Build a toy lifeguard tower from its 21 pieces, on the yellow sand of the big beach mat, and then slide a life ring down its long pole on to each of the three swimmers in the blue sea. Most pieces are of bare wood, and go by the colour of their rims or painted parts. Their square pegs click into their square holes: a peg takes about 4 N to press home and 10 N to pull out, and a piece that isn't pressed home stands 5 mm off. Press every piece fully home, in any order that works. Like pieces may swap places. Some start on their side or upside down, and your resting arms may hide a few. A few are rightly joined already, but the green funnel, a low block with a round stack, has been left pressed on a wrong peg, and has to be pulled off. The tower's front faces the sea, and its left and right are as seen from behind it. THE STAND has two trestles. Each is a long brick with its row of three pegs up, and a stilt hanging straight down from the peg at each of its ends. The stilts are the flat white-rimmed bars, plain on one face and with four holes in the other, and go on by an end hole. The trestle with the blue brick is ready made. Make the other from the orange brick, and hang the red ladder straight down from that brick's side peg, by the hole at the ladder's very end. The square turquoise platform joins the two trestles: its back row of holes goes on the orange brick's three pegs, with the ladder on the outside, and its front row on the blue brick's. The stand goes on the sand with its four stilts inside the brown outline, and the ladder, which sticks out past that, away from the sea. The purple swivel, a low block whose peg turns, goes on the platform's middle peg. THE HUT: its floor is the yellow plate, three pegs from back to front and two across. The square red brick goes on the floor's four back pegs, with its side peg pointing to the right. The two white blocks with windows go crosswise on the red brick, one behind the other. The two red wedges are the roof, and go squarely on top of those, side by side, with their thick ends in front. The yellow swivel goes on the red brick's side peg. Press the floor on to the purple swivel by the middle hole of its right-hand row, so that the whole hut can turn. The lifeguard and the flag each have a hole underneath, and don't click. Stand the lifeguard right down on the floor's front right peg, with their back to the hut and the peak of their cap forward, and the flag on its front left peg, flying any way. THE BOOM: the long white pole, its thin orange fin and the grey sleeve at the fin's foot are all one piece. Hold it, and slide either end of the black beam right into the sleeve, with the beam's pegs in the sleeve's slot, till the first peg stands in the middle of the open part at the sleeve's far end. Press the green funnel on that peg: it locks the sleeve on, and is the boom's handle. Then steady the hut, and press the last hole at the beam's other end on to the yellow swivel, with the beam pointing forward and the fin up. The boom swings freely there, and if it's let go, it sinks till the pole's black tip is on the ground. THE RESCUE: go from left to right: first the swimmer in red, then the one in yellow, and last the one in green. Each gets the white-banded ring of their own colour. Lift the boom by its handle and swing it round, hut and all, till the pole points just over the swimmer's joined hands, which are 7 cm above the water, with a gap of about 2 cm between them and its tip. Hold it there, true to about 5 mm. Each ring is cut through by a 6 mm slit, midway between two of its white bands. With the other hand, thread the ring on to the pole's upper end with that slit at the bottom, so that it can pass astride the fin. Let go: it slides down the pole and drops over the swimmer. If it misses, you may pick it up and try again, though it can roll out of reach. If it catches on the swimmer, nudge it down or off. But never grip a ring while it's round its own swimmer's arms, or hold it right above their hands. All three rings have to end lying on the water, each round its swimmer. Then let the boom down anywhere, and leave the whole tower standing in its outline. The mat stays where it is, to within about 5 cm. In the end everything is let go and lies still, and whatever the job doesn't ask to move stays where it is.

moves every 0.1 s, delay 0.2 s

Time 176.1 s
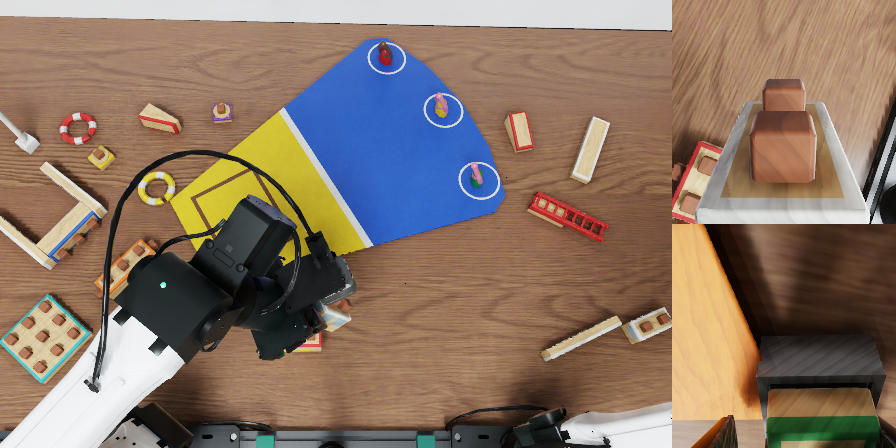C569 R653718265502597476596505526045 L498677287553584506539482410031

R511473513503500493500
R510481511502501494500
R508486509502501495500
R508488508502501495500
R508488508502501495500
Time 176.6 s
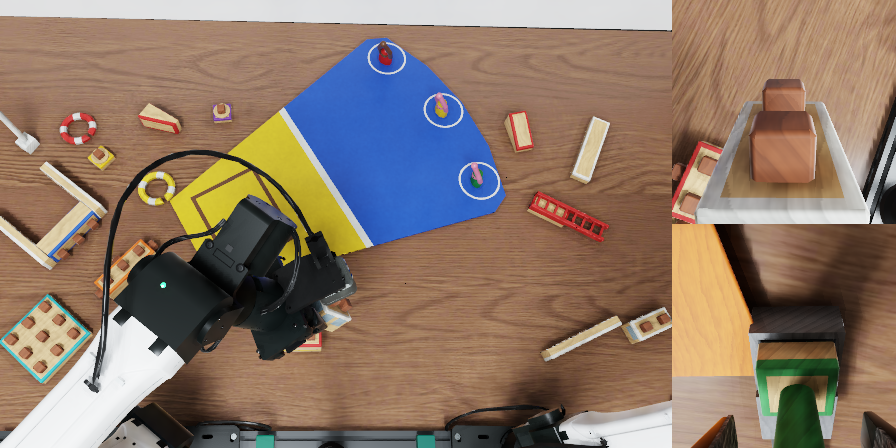C569 R654711267503597477596504527045 L498677287553584506539482410031

R508488508502501495500
R507488508502501495500
R507488508502501495500
R507488508502501495500
R508488507502501495500
R507488507502500495500
R507489506502500496500
R506490506501500496500
R506491506501500496500
R506491506501500496500
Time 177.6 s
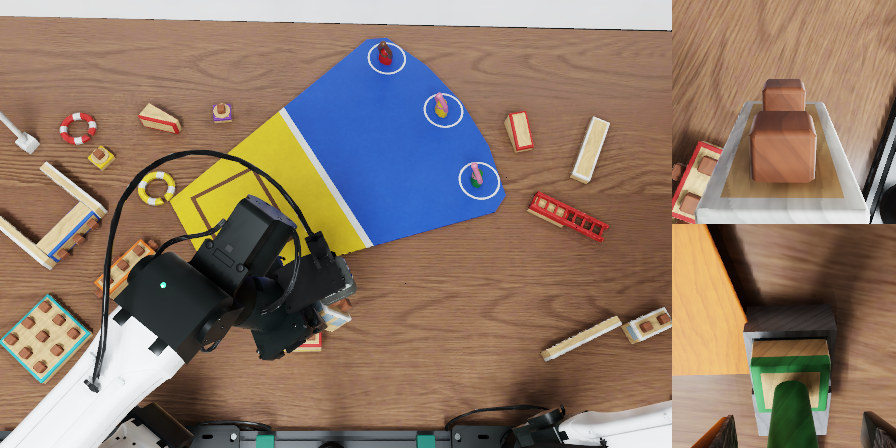C569 R654710268504597477596502527045 L498677287553584506539482410031

R506491505501500497500
R506491504501501497500
R506491504501501497500
R505492504501501497500
R505493504501500497500
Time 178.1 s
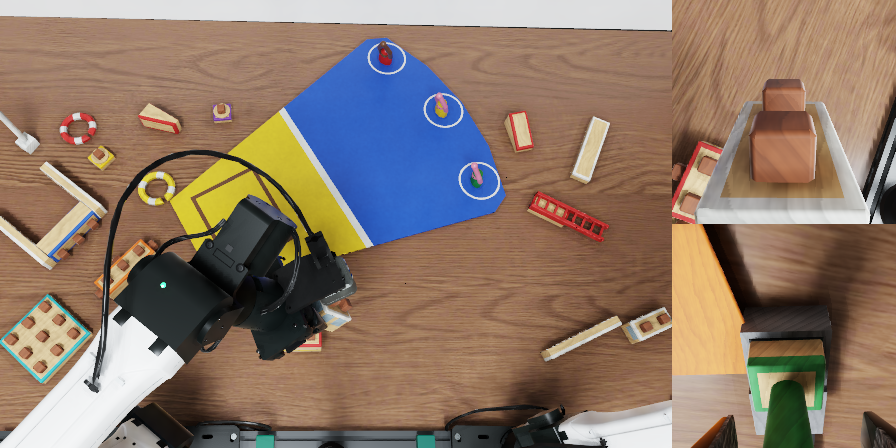C569 R655710268504597477596502527045 L498677287553584506539482410031

R505493504501500497500
R505493504501500497500
R505493504501500497500
R505493504501500497500
R505493504501500497500
R504494503
R502496501
R501498500
hold
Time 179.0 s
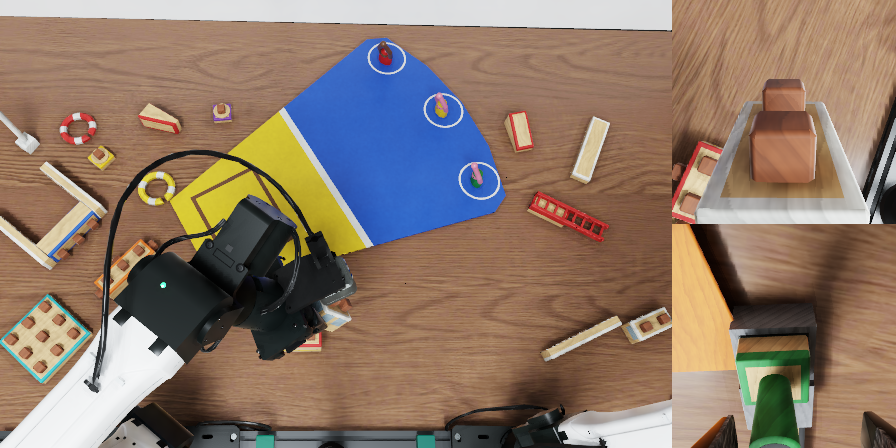C569 R656709269507597478596500527045 L498677287553584506539482410031

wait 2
R497499510502502500509 L505508506502501500490
R493498521504504500509 L510515512504502501490
R481502542507507503505 L520525531510501501490
R471507558510511507500 L527533547515500502490
R460505569512515509500 L531539558520498502490
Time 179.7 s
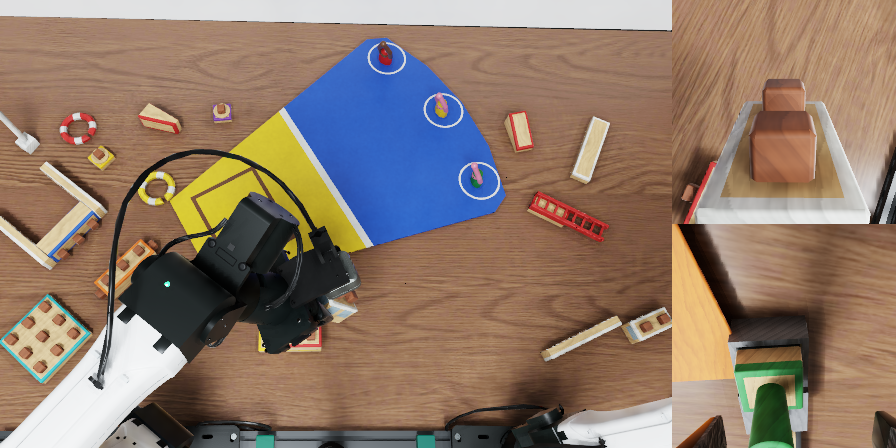C569 R655707274507598480597498526053 L501678291556582511539486409031

R454505573513518511500 L532542560522496503490
R446503570511521514500 L530542558524494502490
R442501567510522515500 L528542555525492501490
R436500562507523517500 L522540547525490500490
R432499558505523518500 L517538540525488499490
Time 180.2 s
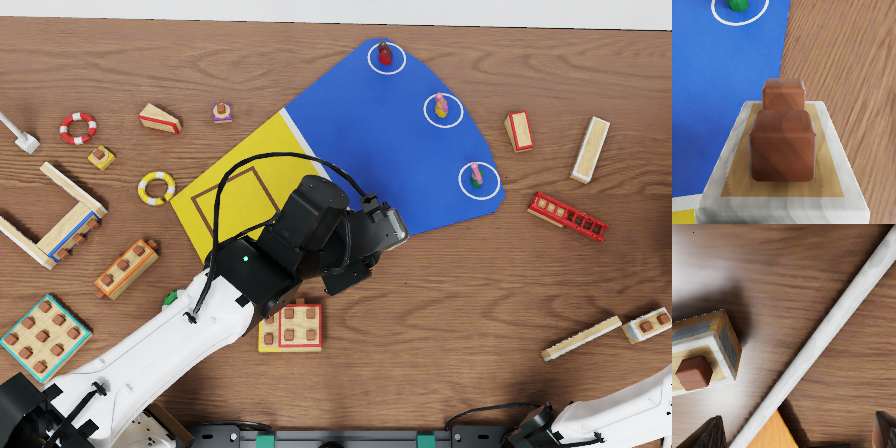C569 R639704302499600494599502514053 L520688319564565541542515411031

R427498552502523519500 L509533529523486497490
R424496547500523520500 L503530521522485496490
R420494540496523521500 L496523514518485496490
R419493535494523521500 L491518511514485496490
R416492529491522521500 L490513508508488498490
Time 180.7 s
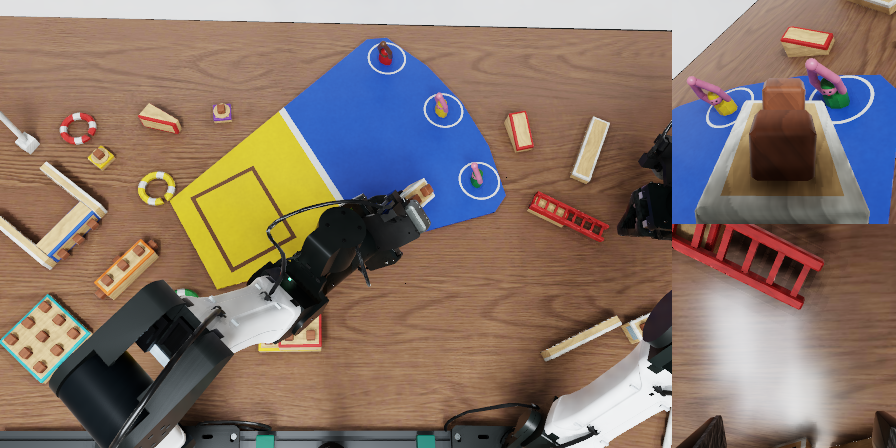C569 R611698326481598504598519494053 L530694335565529570558540429031

R415491523488522521500 L492511505504491500490
R414489516485521521500 L495511501501494502490
R413488511482521520500 L498510499500497502490
R413487505479520519500 L499512498499498502490
R413486500477519518500 L500512497498498502490
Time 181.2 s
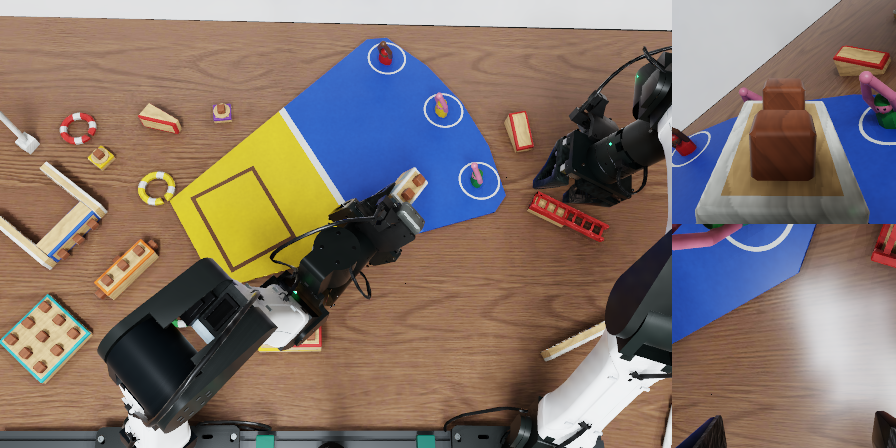C569 R577690338460592502588539473053 L528694339558516580568544441031

R419488494476518516500 L500512497498498503490
R425490490475517514500 L500512497498499503490
R444494490480514511500 L500511497498499503490
R460497492486511508500 L500512497498499502490
R479501496491508505500 L500512497498499502490
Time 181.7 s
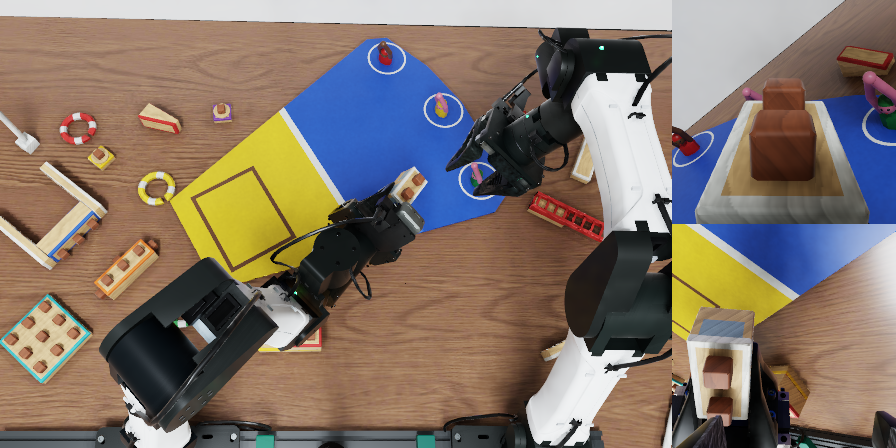C569 R543681337444582490574545451053 L528694339558515580568544442031

R489503497494505503500 L500512497498499502490
R495504497496503502500 L500512497498499503490
R497505497497502502500 L500512497498499503490
R498505497497501502500 L500512497498499502490
R498504496497500502500 L500512497498499502490
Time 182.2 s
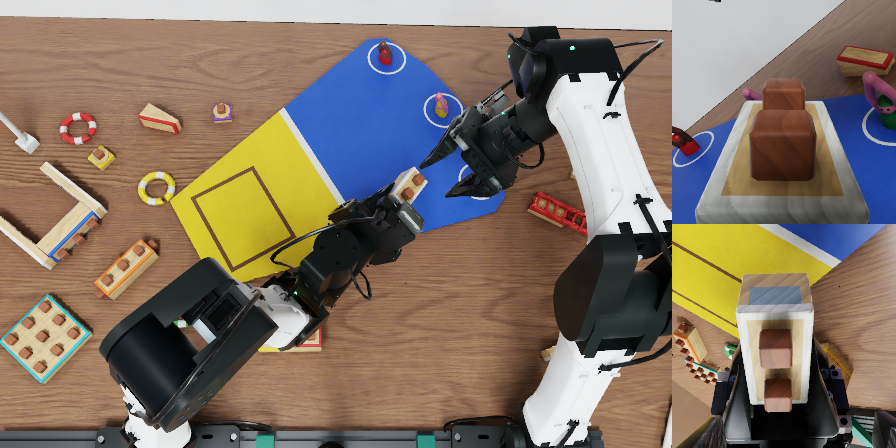C569 R535679336440579489568544442053 L528694339558515580568544442031

R498504496 L500512497498499502490
R498504497 L500512497498499502490
R498505497 L500512497498499503490
R498504497 L500512497498499503490
R498504497 L500512497498499502490
R498505497 L500512497498499502490
R498504497 L500512497498499502490
R498504497 L500512497498499502490
R498504497 L500512497498499502490
R498505497 L500512497498499502490
R498505497 L500512497498499503490
R498505497 L500509497
R498504496 L500505499
R498504497 L500504499
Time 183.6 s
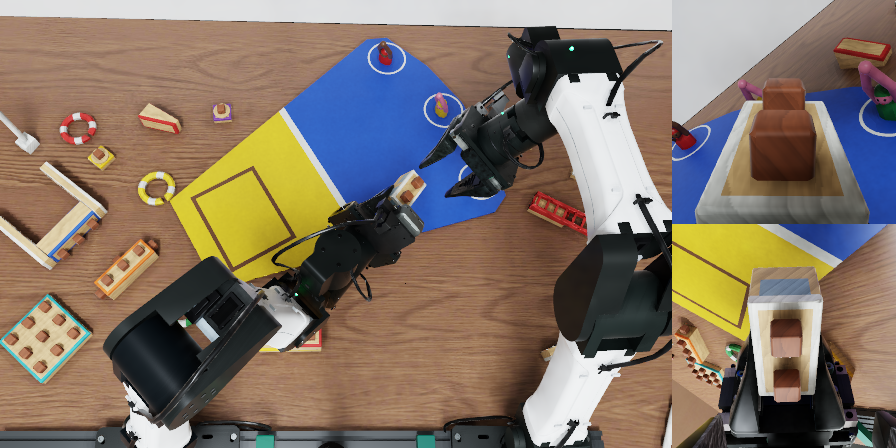C569 R535679336439579489568544441053 L527696338558517580568545442031

R498504497 L500504499
R498505497 L500504499
R498505497 L500504499
R498504497 L500504499
R498504497 L500504499
R498505497 L500503499
R498505497 L500502500
R498504497
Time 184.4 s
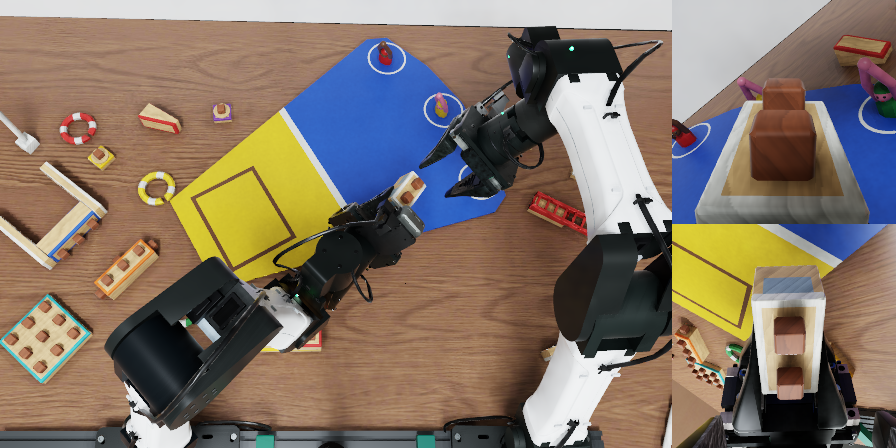C569 R535679336439579489568544441053 L527696338557517580568545442031

R496507496
R493509496
R487516494498501502500
R482520492
R481521490497502501500
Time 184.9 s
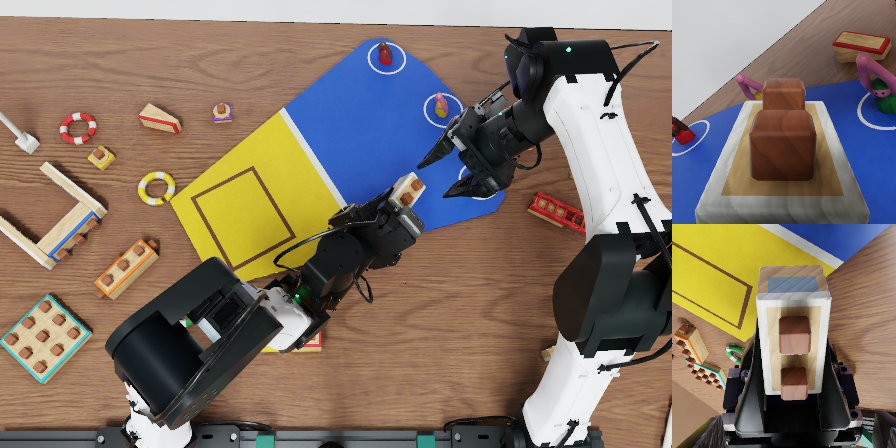C569 R534681337439579489568544442053 L527697338557518580568545442031

R481521489496502501500
R486519490495502501500
R489516491495502501500
R494512493496501501500
R497508494497501501500
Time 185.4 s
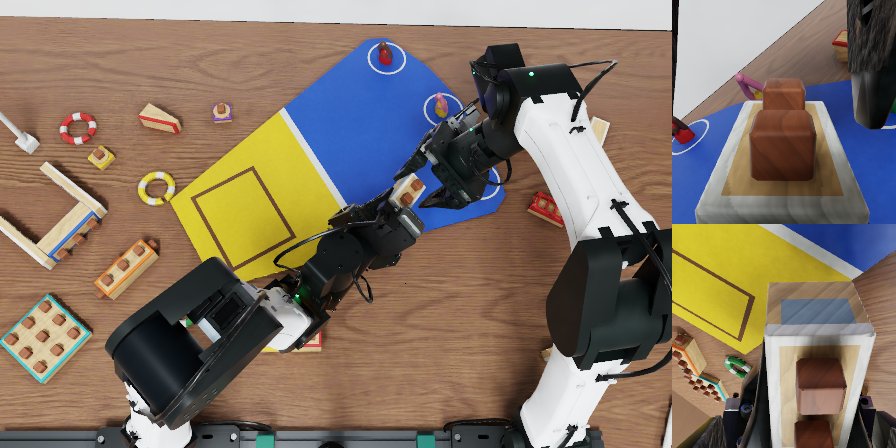C569 R527687335439579490568545442053 L527697338557518580568545442031

R498506494497500501500
R499505495
R499505495
R499505495
R499505495
R499505495
R499505495
R499505495
R499504497
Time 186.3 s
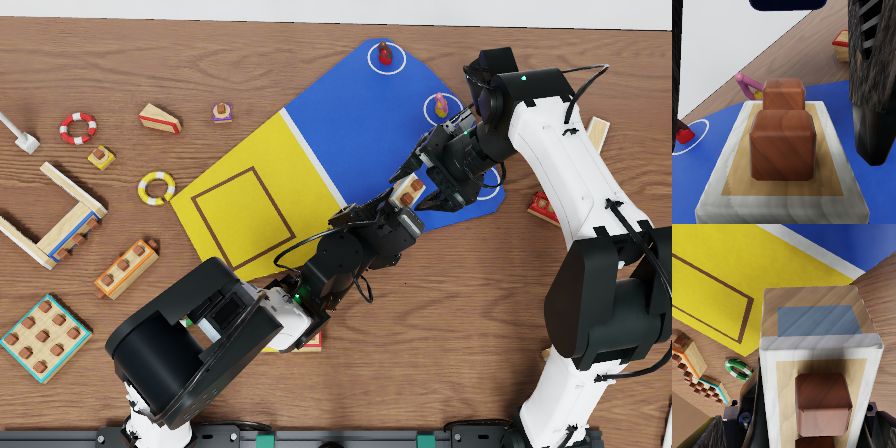C569 R526689335439579489567544441053 L527697338557518580568545442031

R499502498
hold
R500501500500500501460
R500501501500500501460
R500501501501500500467
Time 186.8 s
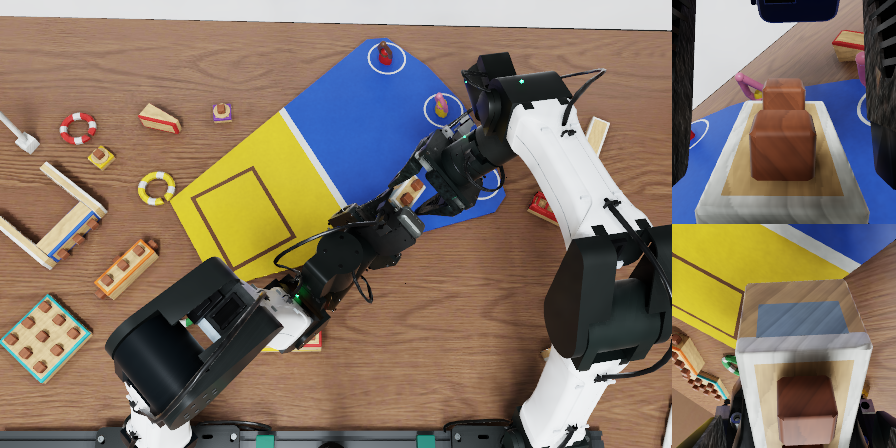C569 R526690333439578488567543440044 L527697338557518580568545442031

R500500501501500501471
R500500501501500501471
R500500501501500501471
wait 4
L500499500500500499517
R501499501 L501499500500500499517
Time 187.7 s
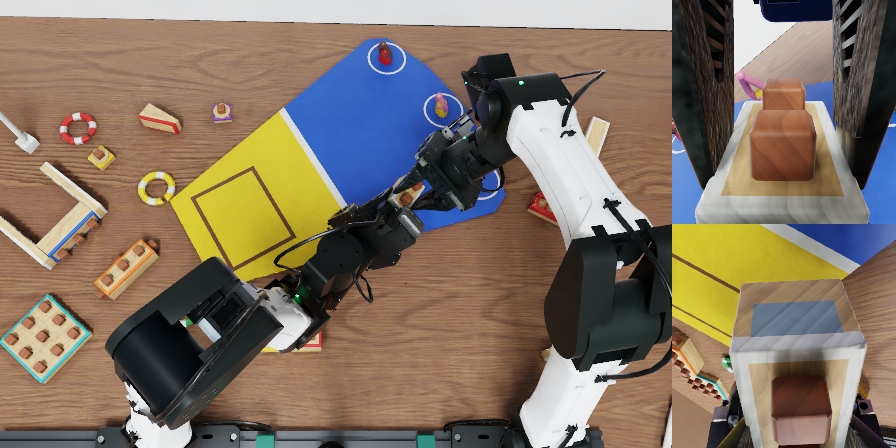C569 R526690333439578488567543440031 L527697338556519581568545442031

L501499500500500499515
hold
L499491497502500498500
R502500501 L498483495503500496500
R501500500501499499490 L492483487502500497500
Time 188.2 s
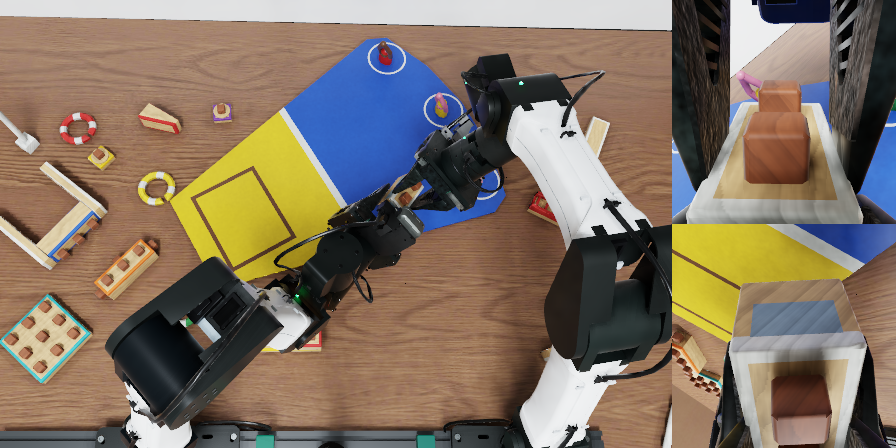C569 R525690333438577488567544440031 L527697338556518581568545442047

R499501499503497498490 L486483479502500497500
R494503495509487497490 L470484480501496498500
R490505491515478496490 L456488487500492499500
R483506486523465495490 L438486500500486499500
R481507484529457494490 L424485510499481499500
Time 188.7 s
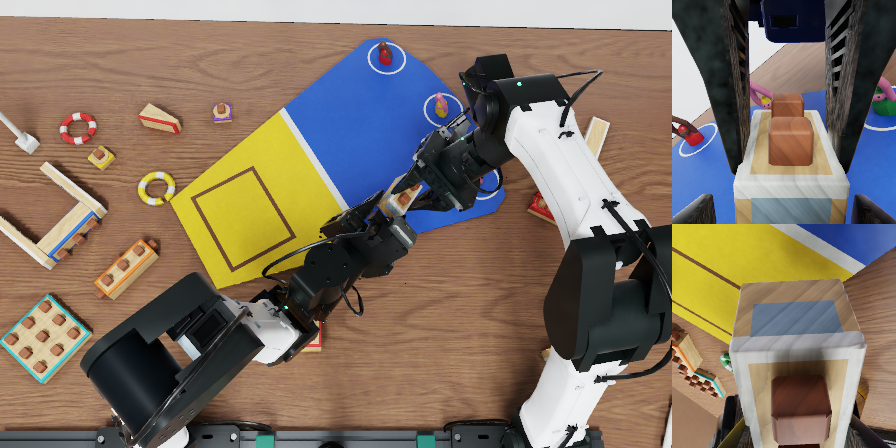C569 R524690333439578487570546445031 L523693333557516581568545443047

R486511482531452492490 L407482517500475498500
R494516479531451488490 L393479521502468498500
R502522477530450484490 L381479527504460498500
R511528477530451480490 L369480534505452499500
R516532473530447477490 L358485550505445498500
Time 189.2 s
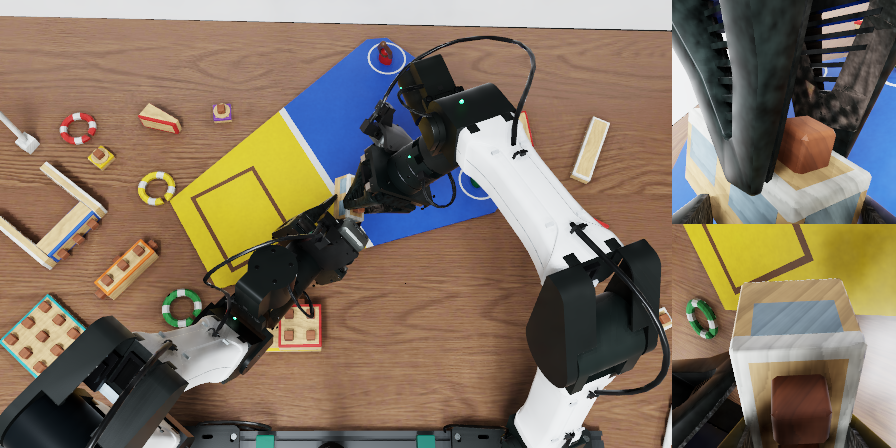C569 R507687328439579489578562510031 L506691330556521580568544441050

R519533468529444475490 L347487563506437498500
R500500500500500500490 L500500500500500500500
R500500500500500500490 L500500500500500500500
R505501497489509501490 L504496498502497500500
R502503496494504500490 L500496500502497500500
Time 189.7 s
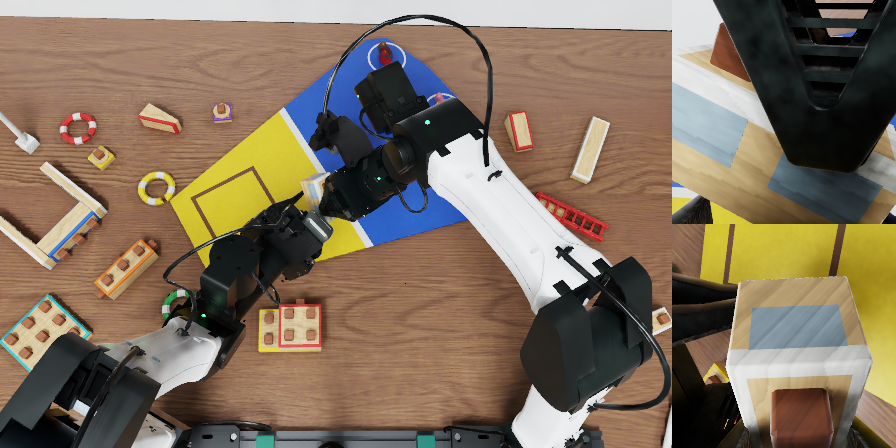C569 R501686328444583497566546559031 L497693332554524581570541441049

R501503497495503500490 L499496501
R502504498496503499490 L497497501
R502503498496502499490 L497497501
R505497501497503500490 L493495495
R509490505497503500490 L490493489
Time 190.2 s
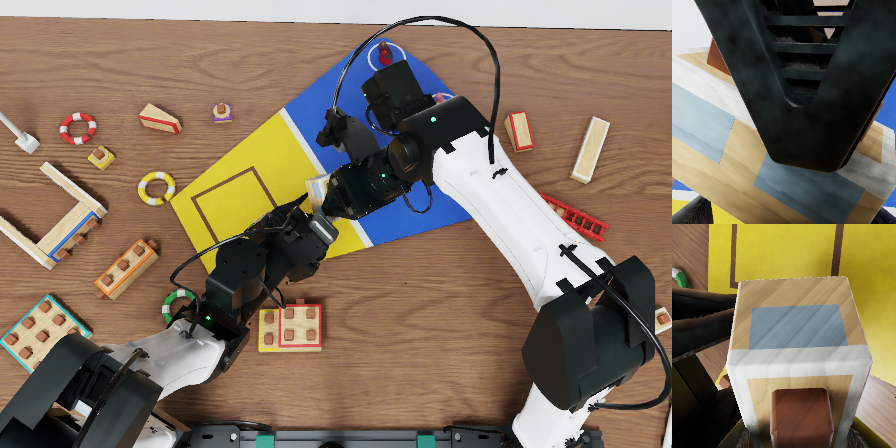C569 R501686327444582496568549554031 L498692332553524581570542442048

R514476505499504501490 L483492483501497499500
R517463507503504502490 L476491480501496499500
R510466504503503501490 L462492490500490500500
R502470501503501501490 L448494500500484500500
R487493488494504495490 L433487513501478499500
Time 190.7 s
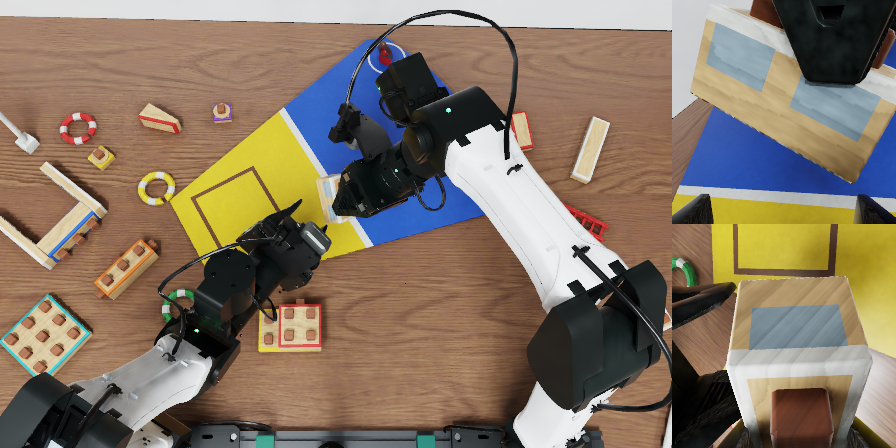C569 R505681326444582494570552549031 L494689328553523582571542443048

R475513475484508489490 L423484520502474499500
R463522455477515480490 L417482518502473499500
R459527445473520473490 L416479514502472499500
R464528438476526466490 L415476505503473499500
R469527439481529462490 L415474499504473499500
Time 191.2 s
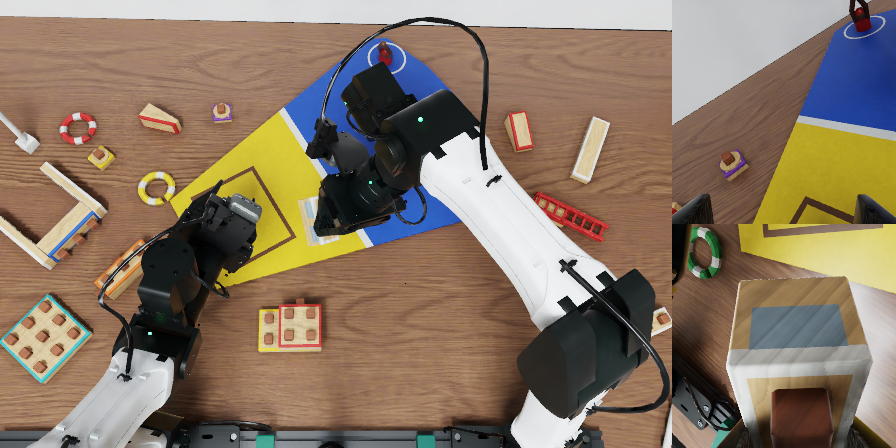C569 R497680314452586482577551538031 L465685336523524594585542469048

R480529450487528463490 L418477491503473499500
R488533462492525466490 L421480486502474499500
R496535482496519473490 L435484484502479499500
R500534497498513479490 L448488485502483499500
R501527505500508485490 L471491490502491500500
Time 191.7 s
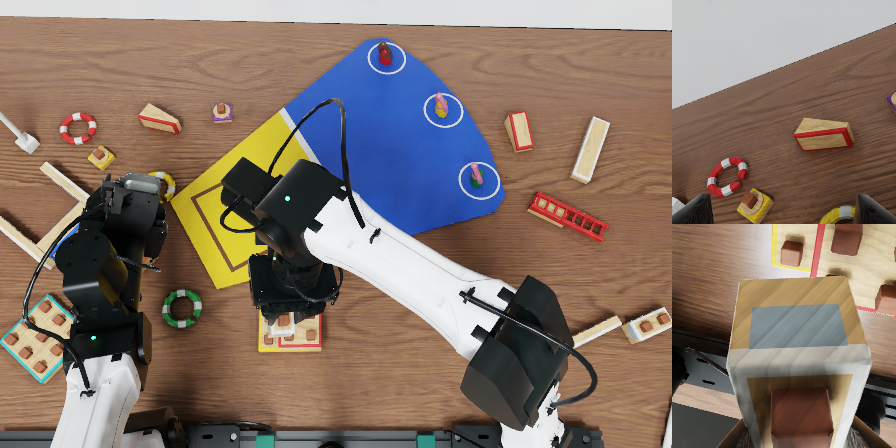C569 R485690287482592465597522508031 L429680336484524596591542504048

R502522506500505489490 L486491495502496500500
R501513505501503493490 L495491498
R500509504502501495490 L497491499
R500508504502501495490 L498491499
R500508504502501495490 L498492499
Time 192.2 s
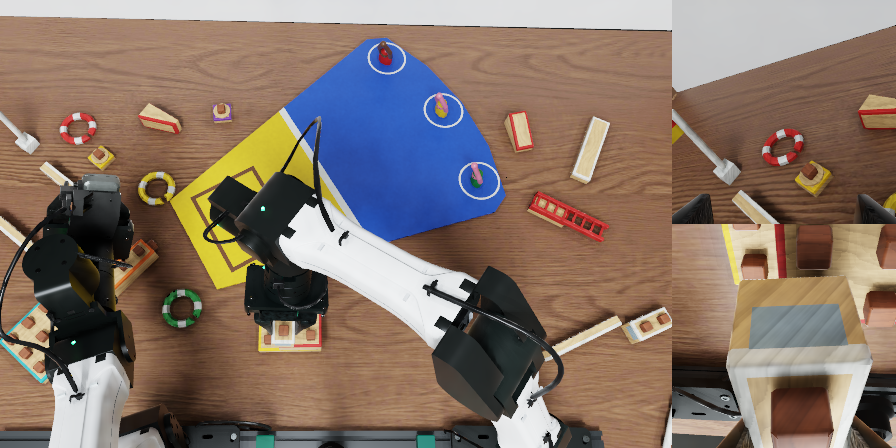C569 R485697286491592463600510500031 L419679333473525593590541515048

R500508504502501495490 L498492499
R500508504502500495490 L498492499
R500508504502500495490 L498492499
R500508504502500495490 L498492499
R500508504502500495490 L498492499
R500508504502500495490 L498492498
R500508504502500495490 L498492498
R500506504502500496490 L499493499
R500503503 L499494499
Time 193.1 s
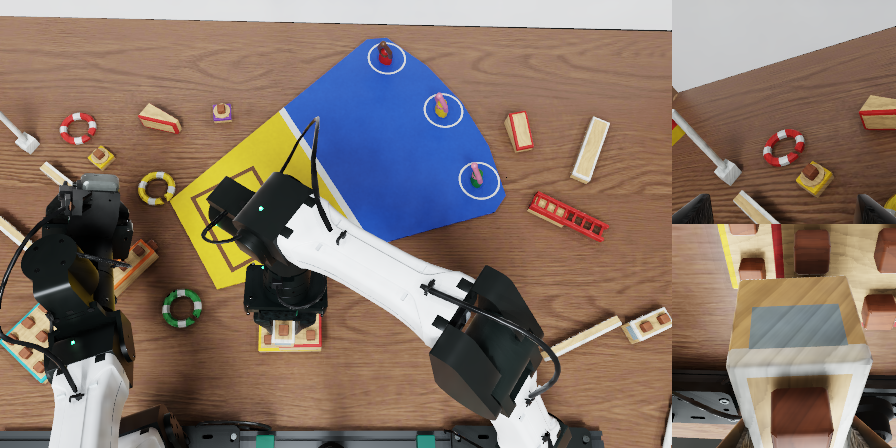C569 R485697287493593463600508499031 L419679333473525593590541515048

R500500502 L499494499
L499494499
L499494499
L499494499
L499494499
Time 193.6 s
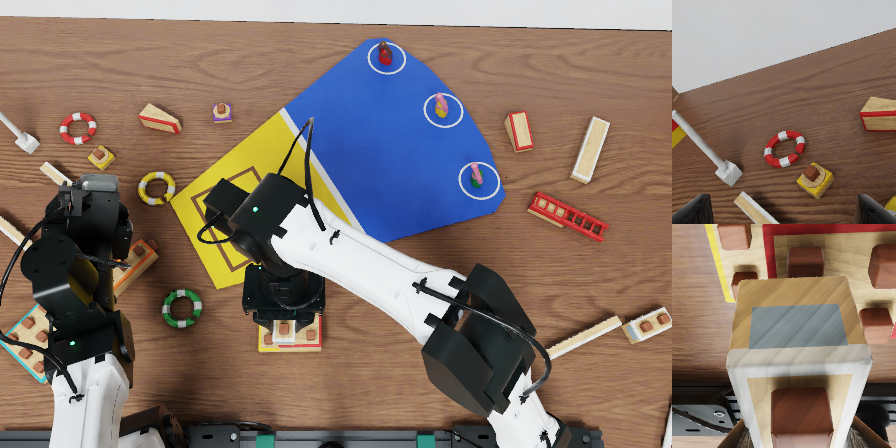C569 R485699287495593464600505499031 L419679333473524593590541515048

L499495500
L499497500
hold
R500502501501500500490
R501503503503498501490
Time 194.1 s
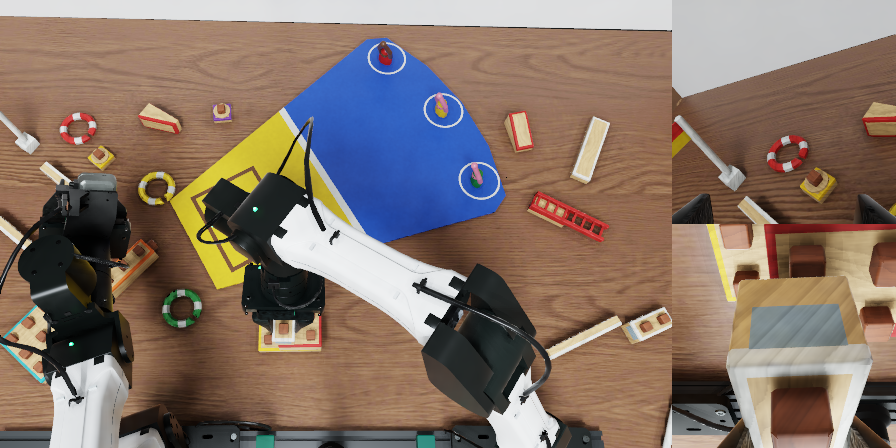C569 R485698287495593464600505499031 L419677333473523594590542516048

R502504503504498501490
R503504502503498501490
R504503500
R504501499
R504500499
R504500499
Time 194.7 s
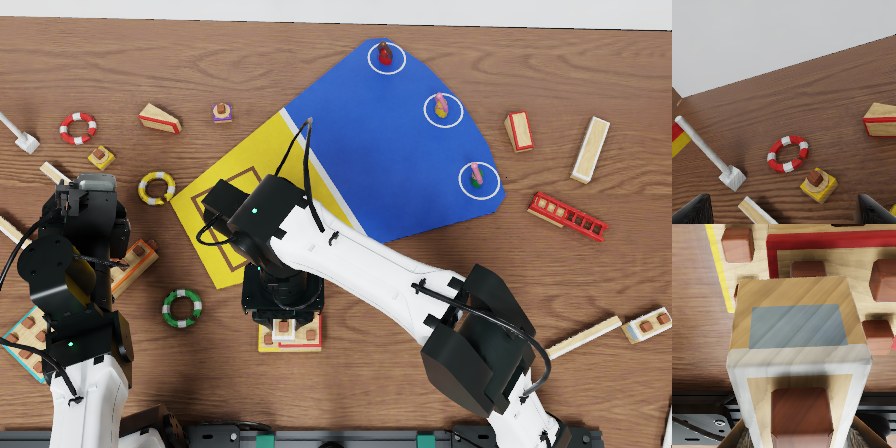C569 R485699288495594467600505500031 L419677333473523594590541516048

R504500498
R503500499
R503500499
R503500499
R503500499
R503500499
R503500499
R503500499
R503498499
R502496499
R500495500
R500494500
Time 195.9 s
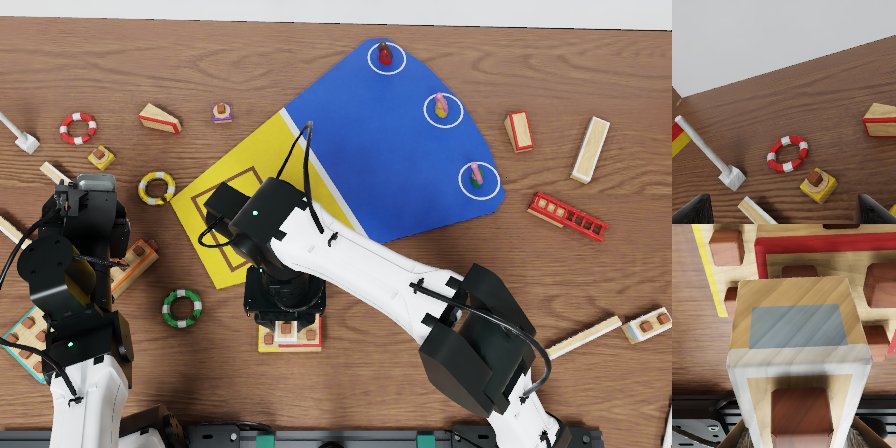C569 R485701288496594466600504500031 L419677333473523594590541516048

R500494500
R500494501
R500494500
R500495500
R500495500
R500495500
R500494500
R500494500
R500494500
R500498500500499500508
R500503500500500499500
R500507500499500498500
R501510500498500497500
R501514499497500496500
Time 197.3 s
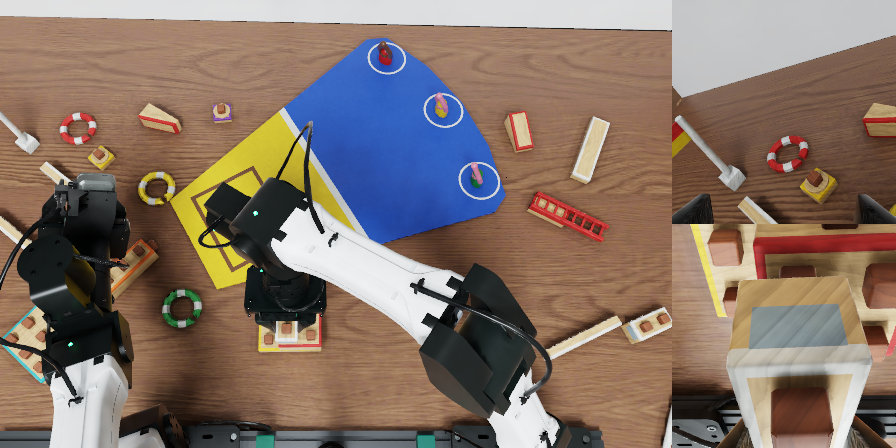C569 R486701288497594466600504501031 L419677333473523594590541516048

R501518499497500495500
R504527500497500493500
R507533501498499491500
R511537501498499489500
R513539501498498488500
R514538501498498488500
R514536501499498488500
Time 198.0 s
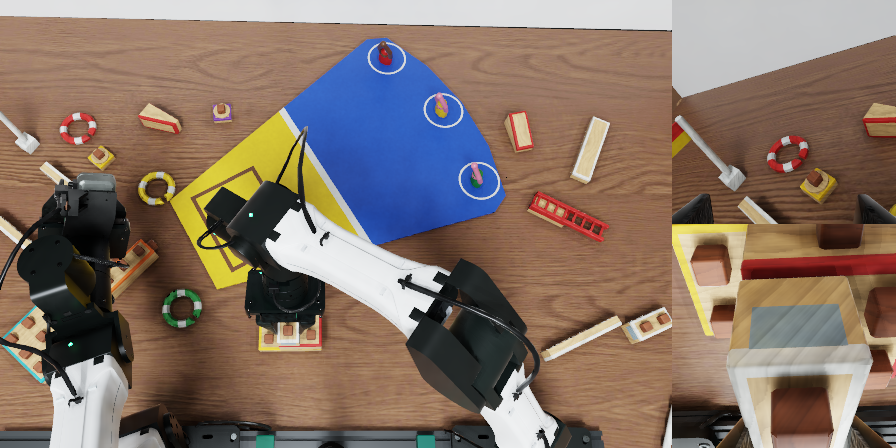C569 R486705288500594465600501501031 L419677333473523594590541516048

R513532501499499489500
R513532501499499489500
R509524501499499492500
R506515500500499495500
R506515500499499495500
R506516501499499494500
R506516501500499495500
R505516501500499495500
R506516501499499494500
R506516501499499494500
R506516501500499495500
R505516501500499495500
R506516500499499494500
R504511500500499496490
R502507500500500498490
R501504500500500499518
R500500500500500500518
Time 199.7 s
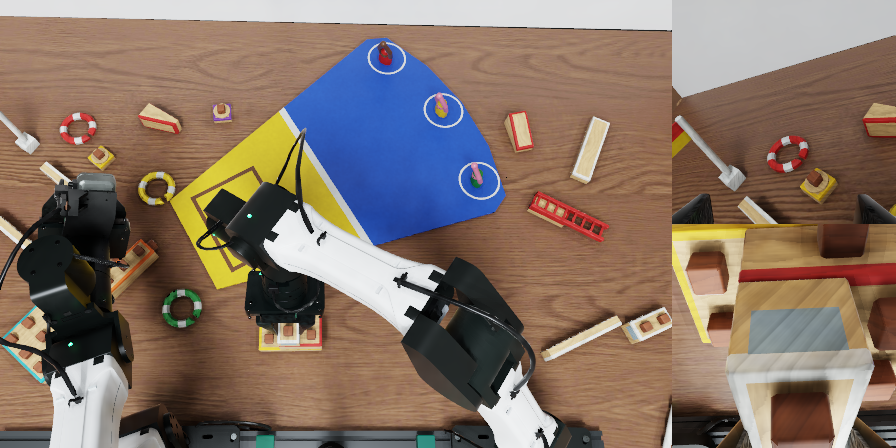C569 R486706288500593464600500501031 L419677333473523594590541516048

R500500500500500500512
hold
R502502504499501498500
R504504507498501496500
R502494513498501497500
R500484518
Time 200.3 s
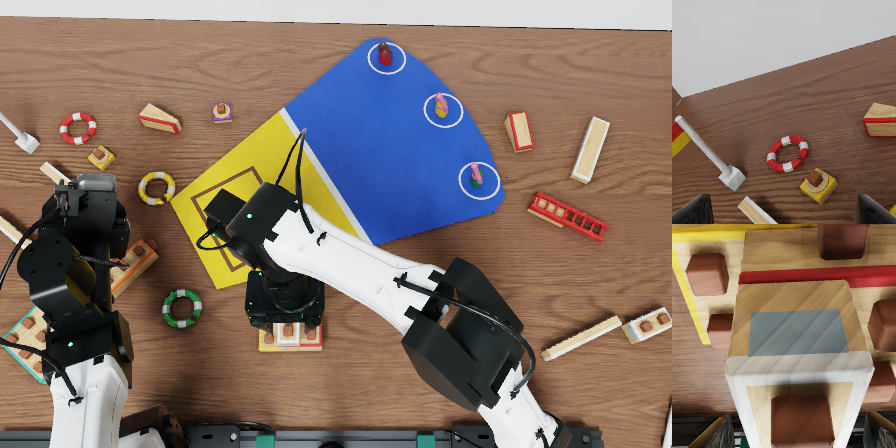C569 R486706288501593464600500501047 L419677333473523594590541516048

R507477532502501503500
R515474544505500507500
R535485555505498508500
R549491563506496510500
R562495563507494510500
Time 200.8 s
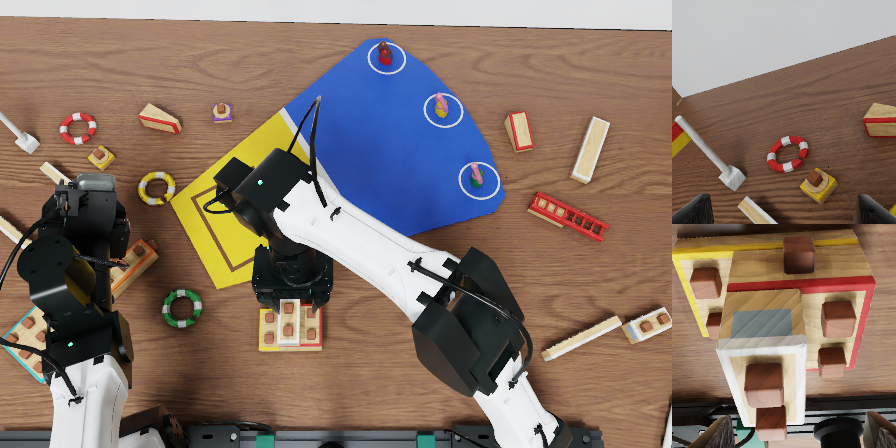C569 R490699296499593464600501500047 L419677333473523594590541516048

R568498559508492509500
R573499551509490508540
R575499546509489507540
R580498538510488506524
R582499533510488505506
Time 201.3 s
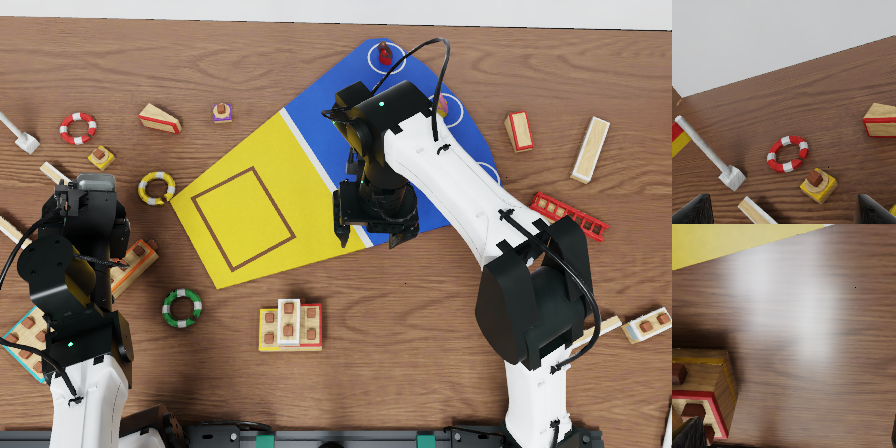C569 R517698320489596473599512501077 L419677333473523594590541516048

R585500523510488504500
R586500517510488503500
R588501507509488502500
R588501502509487501500
R587502492508487499500
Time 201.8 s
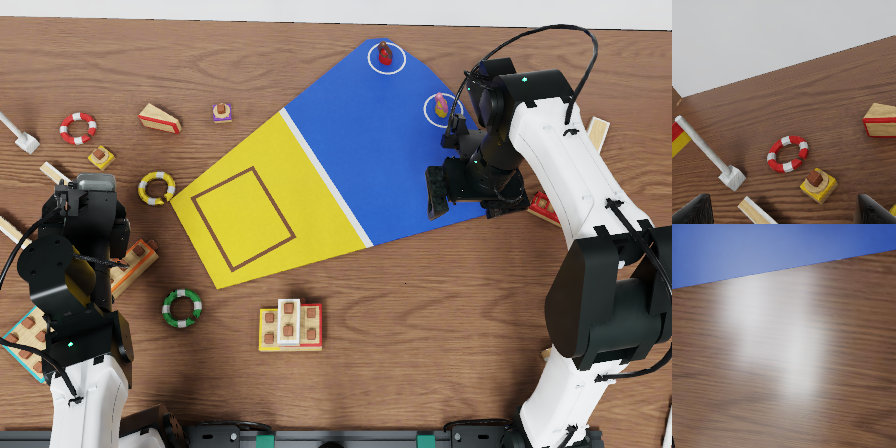C569 R552698330484598485598517510091 L419677333473523594590541516048

R586502486508487498500
R584503476507487497500
R583503470507487497500
R578504460505487496500
R574505454505486495500
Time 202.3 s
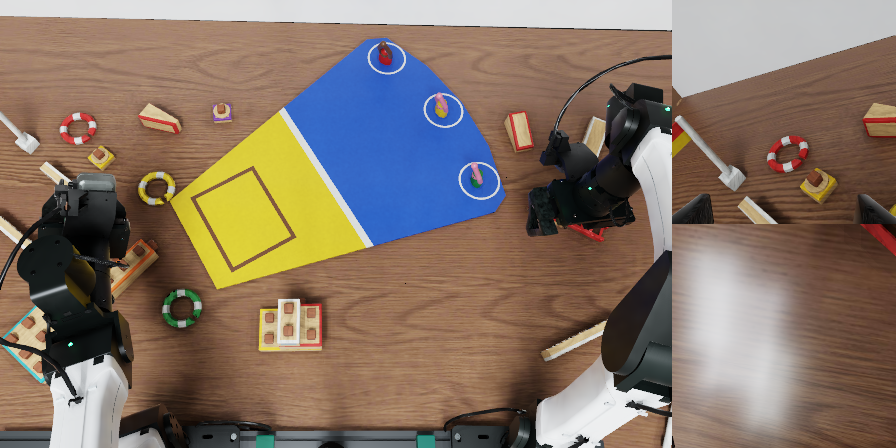C569 R589700324487599495597513519091 L419677333473523594590541516048

R568506445503486495500
R564506440502486495500
R551511443500486495500
R539515448499487496500
R522518467499488498500
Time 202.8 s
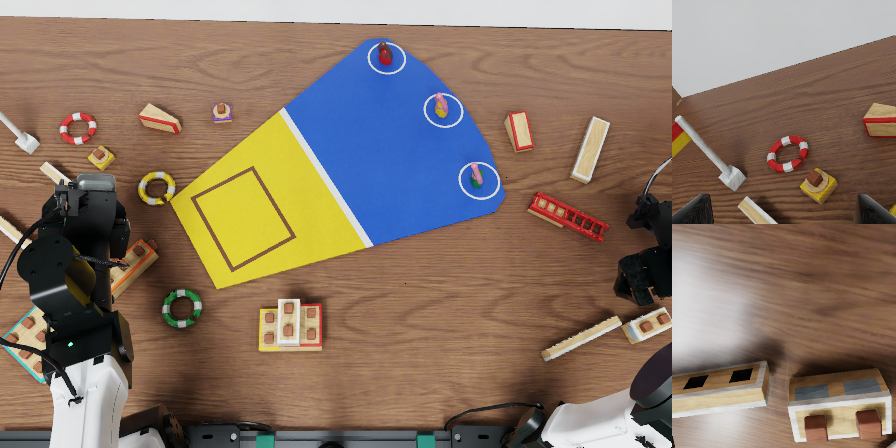C569 R618702302494600501596505527091 L419677333473523594590541516048

R512517483500490499500
R505511494500493500500
R502506496500496501500
R502504496
R501504496
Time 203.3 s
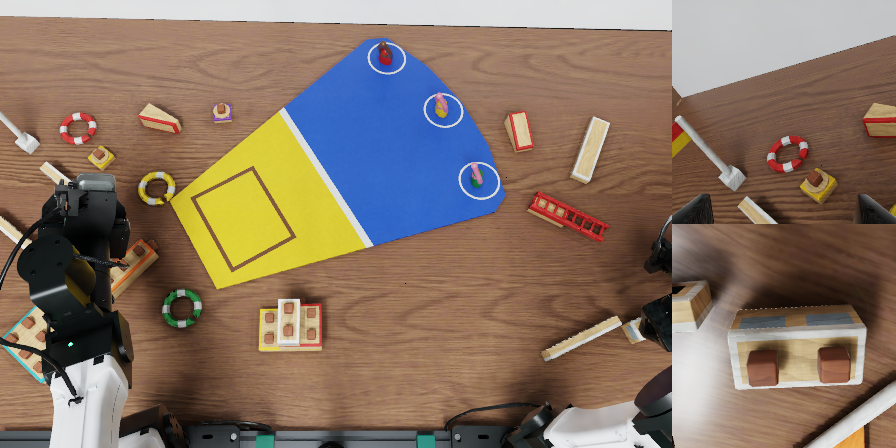C569 R626707293499600501592501538091 L419677333473523594590541516048

R501504496
R501503496
R502503496
R501503496
R501503496
R501503497
R502503497
R502502497
R502502497
R502503497
R502502497
R502502497
R502502497
R502503497
R502503497
R501502498
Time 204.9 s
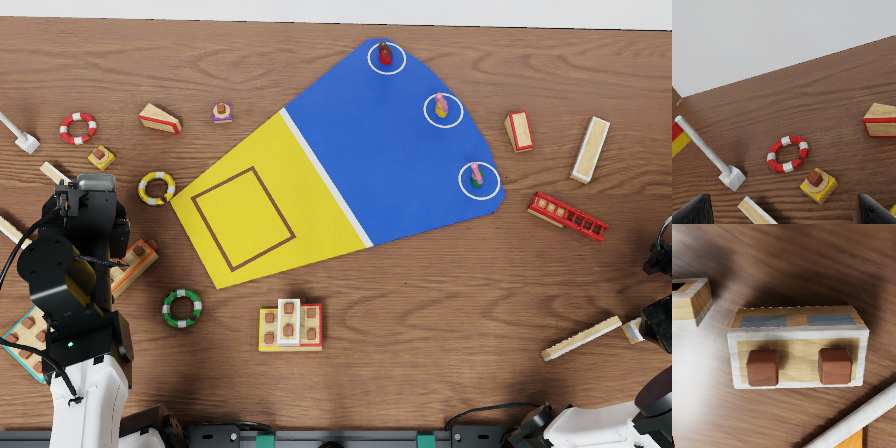C569 R626707292498600501592501540091 L419677333473523594590541516048

R500502498
R500502498
R500502498
R500502498
R500502498
R500502498
R500502499
R499502500
R499502500
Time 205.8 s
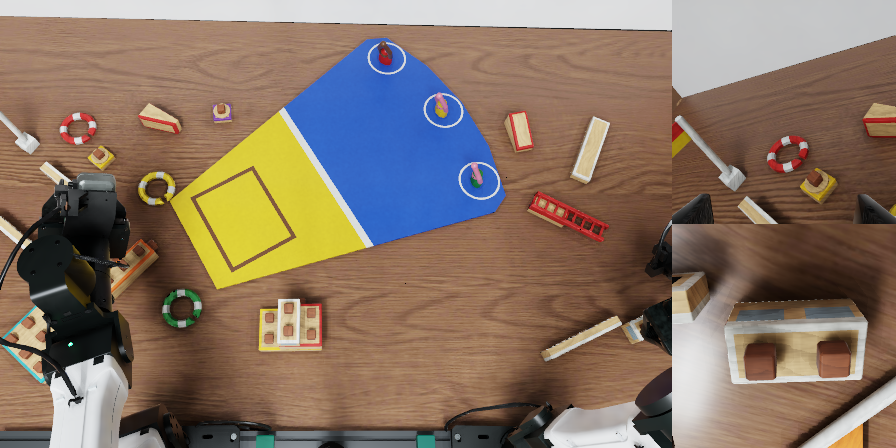C569 R626707292498600501592501539091 L419677333473523594590541516048

R499502501
R500506501
R500510502
R500519501
R499526501498501501500
R498530500498501502500
R497530499497501502500
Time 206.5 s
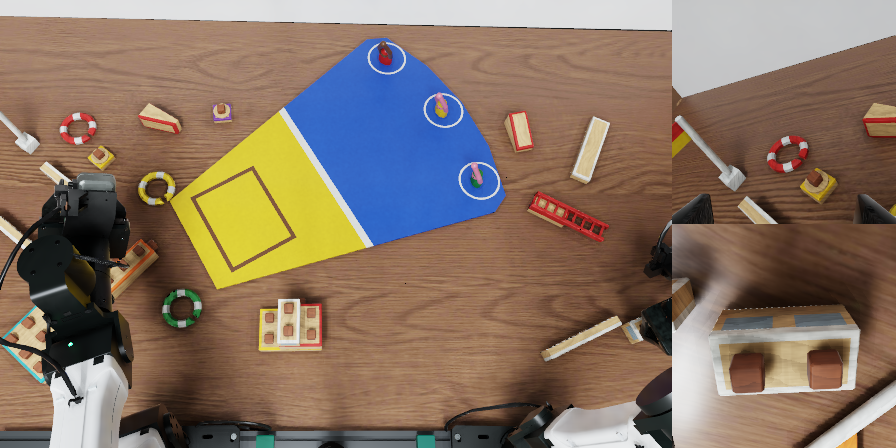C569 R627710292500600502592499539091 L419677333473523594590541516048

R497526499
R497523498
R497516498
R497510499
R498507500
